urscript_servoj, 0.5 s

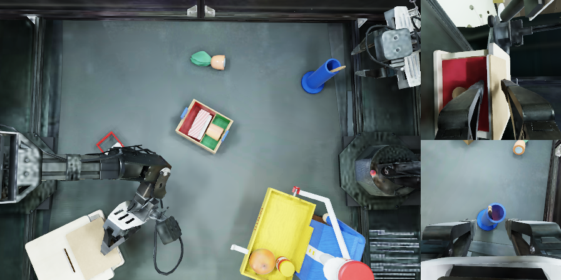R joints -86 -23 34 32 76 -107, 232 -342 196, 2 51 -86, 97 21 15, 36. L joints 2 24 22 -55 98 63, -168 203 112, -82 50 -28, -16 28 95, 21. Camera -7 3 835, 11 -4 -99, -1 -100 4
servoj([-1.4956, -0.3985, 0.6012, 0.5572, 1.3334, -1.8610]) # right
rq_move(113) # right
servoj([0.0304, 0.4191, 0.3876, -0.9677, 1.7028, 1.0930]) # left
rq_move(172) # left

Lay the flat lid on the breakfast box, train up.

rq_move(116) # right
servoj([0.0155, 0.4052, 0.3826, -0.9664, 1.7086, 1.0847]) # left
rq_move(182) # left
